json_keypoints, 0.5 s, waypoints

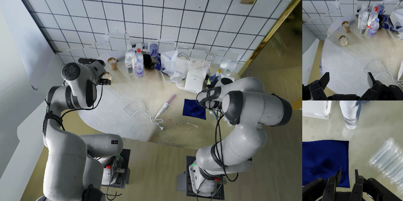R 423 -345 56, 2 0 -100, -7 -100 0, 37. L 342 365 385, 47 2 -88, 1 -100 -2, 89. Camera -188 41 1216, 48 3 -88, 10 -99 2
{"right": {"points": [420.0, -344.0, 176.3, 424.8, -315.9, 56.2, 420.7, -373.2, 56.4]}, "left": {"points": [285.4, 362.3, 491.2, 342.2, 310.1, 384.3, 341.3, 419.1, 386.3]}}

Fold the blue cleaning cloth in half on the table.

{"right": {"points": [426.5, -338.4, 134.5, 427.4, -309.5, 14.5, 422.9, -367.0, 14.5]}}
